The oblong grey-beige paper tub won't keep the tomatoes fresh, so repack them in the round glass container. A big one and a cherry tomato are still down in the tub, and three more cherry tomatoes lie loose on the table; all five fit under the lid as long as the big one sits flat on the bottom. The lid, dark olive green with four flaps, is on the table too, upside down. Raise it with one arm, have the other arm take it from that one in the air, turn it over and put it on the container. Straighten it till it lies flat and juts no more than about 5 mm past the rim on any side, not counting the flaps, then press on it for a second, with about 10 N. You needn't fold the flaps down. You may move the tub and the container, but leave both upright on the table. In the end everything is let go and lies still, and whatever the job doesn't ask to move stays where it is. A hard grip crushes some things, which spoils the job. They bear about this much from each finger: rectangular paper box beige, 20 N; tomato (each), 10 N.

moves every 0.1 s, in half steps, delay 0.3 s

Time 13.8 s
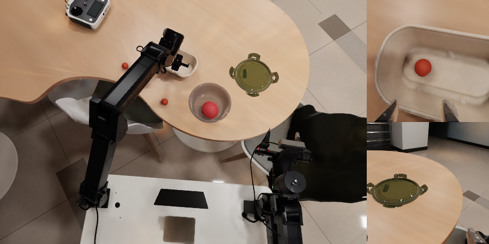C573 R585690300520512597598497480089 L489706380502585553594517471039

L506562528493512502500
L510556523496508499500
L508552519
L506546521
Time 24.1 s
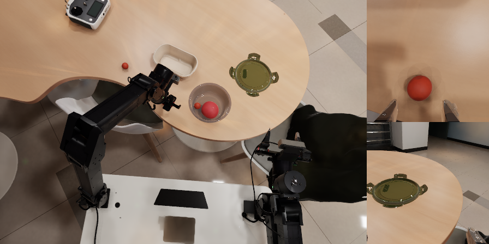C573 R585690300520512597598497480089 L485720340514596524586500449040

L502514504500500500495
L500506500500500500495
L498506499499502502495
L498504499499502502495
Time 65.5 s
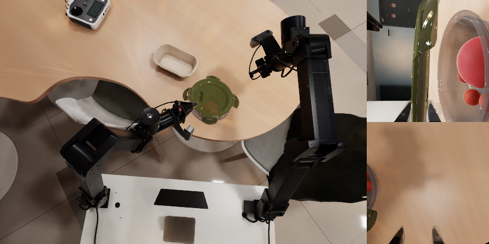C573 R569677351488595528590498544024 L515701329586513549491599490014

hold
hold
R500514487494500498476 L503516500
R502528476488502496476 L504530501
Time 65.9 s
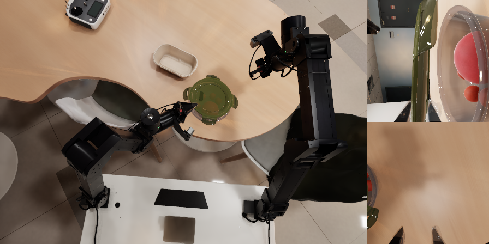C573 R569677351488595528590498544024 L516701329586512549489599494014

R505536465485502493489 L502530501
R506530464489504491500 L502520501
R508528465489504491500 L500506503
R508528468488504490500
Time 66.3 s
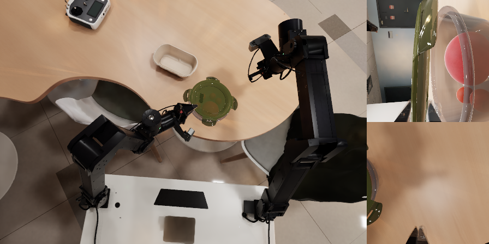C573 R569681349489597523590500544000 L516705329586513549488599494014

R508532468488504490500 L500500500500500500514
R506532464486504491500 L500498500500500500512
R508530465486504491500 L488500496500500500509
R508530465488504490500 L476502488
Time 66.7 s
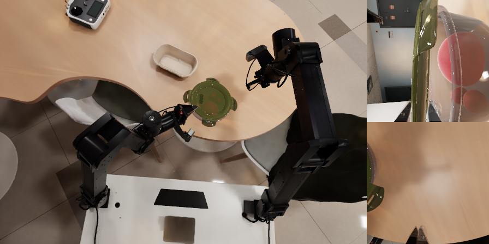C573 R569687343494599515590499543000 L516707329586513549489599494014

R509532464488504490500 L471502482
R508530465488504490500 L471498482
R508516478492502494500 L471498482
R504504488 L469498480
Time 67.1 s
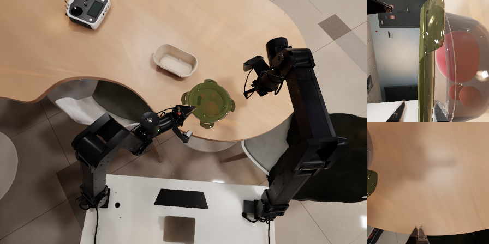C573 R570694336498600506590499543000 L514707327586513549488599494024

R505498494 L482498488
R505496494 L493500492
R504498495 L498504496
R504496495 L498504496
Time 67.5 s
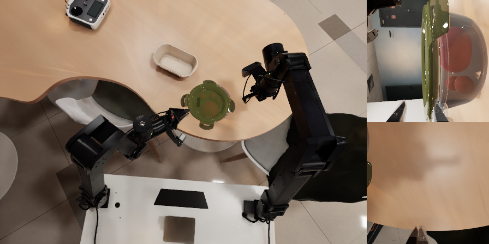C573 R570697333500600502591499542000 L508707324586512549489599495024

R504498495 L500504497
R504498495 L500506497
L500506497
L498504499
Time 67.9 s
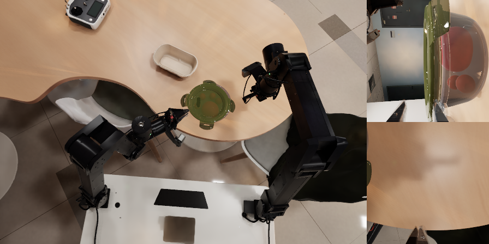C573 R570697333501600502591499542000 L508706324586512549489599495024

L498504499
hold
hold
hold
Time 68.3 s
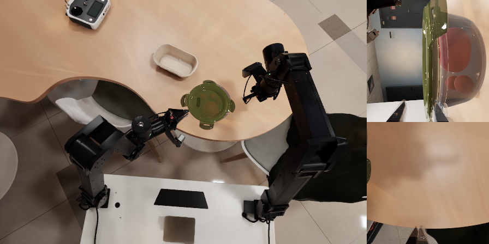C573 R570697333501600502591498542000 L508707324586512549489599495024

L507500503
L512500507
L515502510
L515506510
L517506511
L517504511
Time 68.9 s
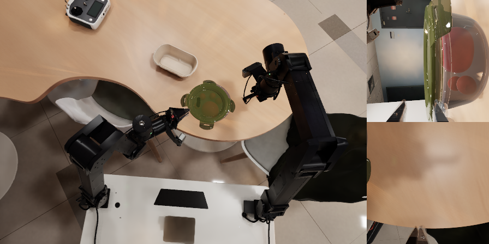C573 R570697333501600501591498542000 L509706325587512549489599495024

L511504509
L503504505
L500504503
L500504503
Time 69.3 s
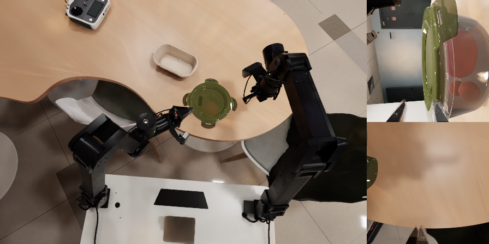C573 R570697333501600501591498542000 L512707326587512548489599495024

L500504503
hold
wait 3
R450504498 L476500486
R401506495 L452498474
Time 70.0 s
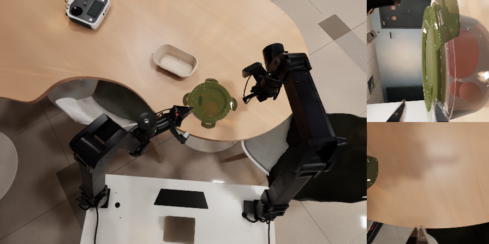C573 R570697333501600501591498542000 L512707327586512549489599495024

R367508493 L442482466
R370510495 L447460467504504495500
R376512497499506502500 L450454467505504497500
R379512497499506502500 L451460465
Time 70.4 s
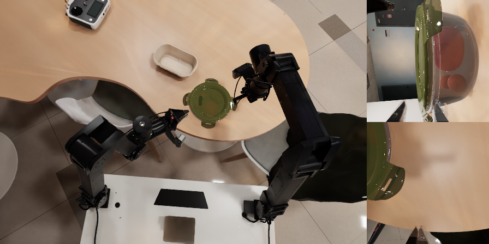C573 R559697331502600502590498544000 L506708324585515550487599492024

R410528497 L472474477
R440546498 L490490490
R476556504 L499500494
R489556507 L501496496
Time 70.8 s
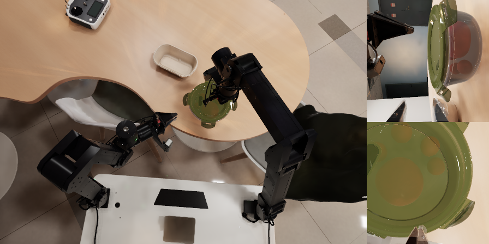C573 R535699330501600501590499543000 L497701318586512550489599494024

R497542507 L501494496
R497532507 L503494497
R498522506 L501496498
R499518504
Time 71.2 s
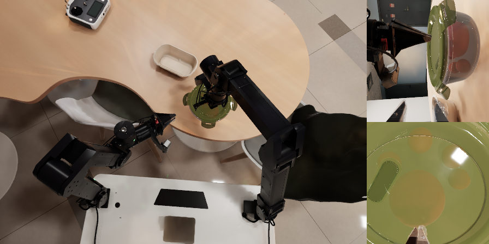C573 R530708330501600500591499542000 L496701318586513550489599493024

R499518504
R499522504
R499526504
R499530504
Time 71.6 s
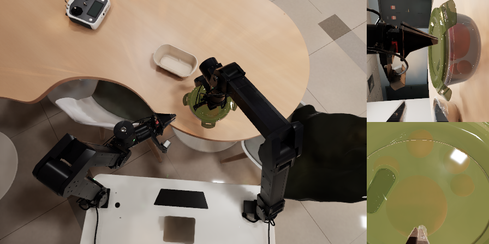C573 R530710330500600501591499542000 L496700317586513549489599494024

R499530504
R498530506
R499530504
R499528504
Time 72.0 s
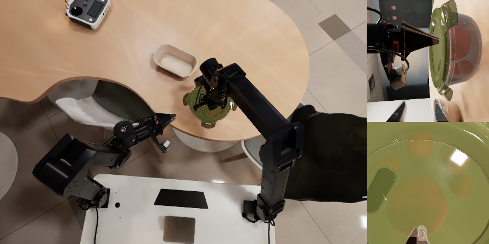C573 R530710330500600502591499542000 L496700317586512549489599495024

R496528505
R496530505
R499530504
R499530504
R498528506
R498528506
R499530504
R499530504
R498530506
R498528506
R499528504
R499530504
R499498504
R497466503
R509448482
R520440459
R530448437
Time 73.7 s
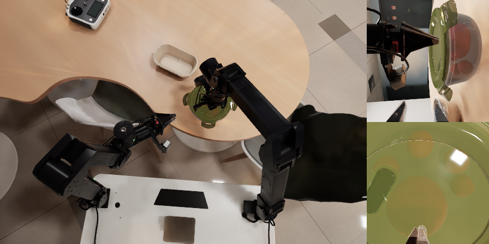C573 R530710330500600501591499542000 L496700317586512549489599495024

R532456428
R533460424497500500540
R532460426499500502540
R519478454500500500530
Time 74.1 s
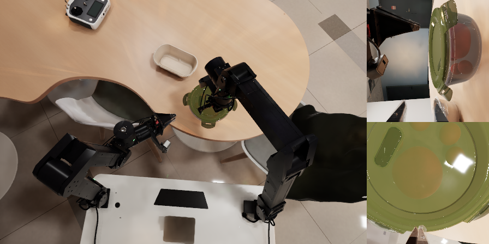C573 R534699322501600501591499541000 L496700317586512549489599495024

R505494484500500500510
R497504500
R497504503
R497504503
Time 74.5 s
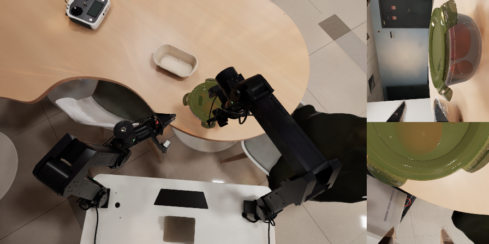C573 R539692311501600502591499541040 L496700317586512549489599495024

R497504503
R499502502
R499502502
hold
hold
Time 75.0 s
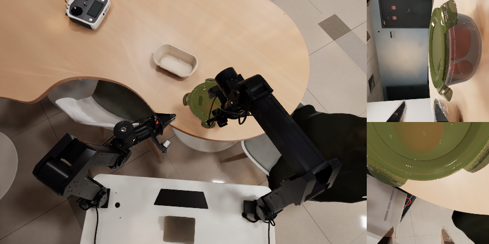C573 R539693311501600501591499541040 L496700317586512549489599495024

hold
hold
hold
hold
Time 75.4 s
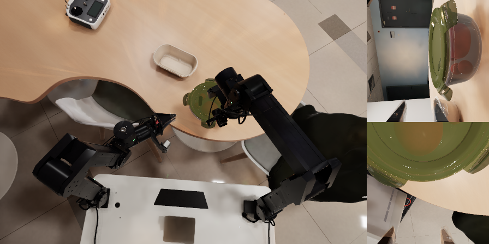C573 R539693311501600501591499541040 L496700317586512549489599495024

hold
hold
hold
hold
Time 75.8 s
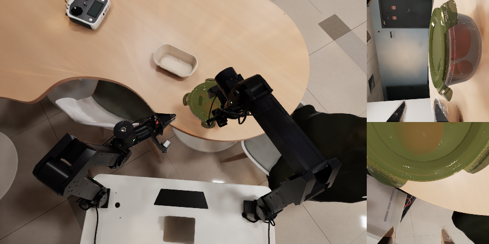C573 R539693311501600501591499541040 L496700317586512549489599495024

hold
hold
hold
hold
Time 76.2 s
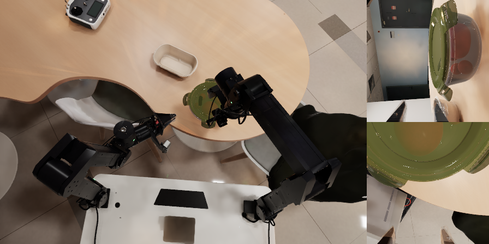C573 R539693311501600501591499541040 L496700317586512549489599495024

done
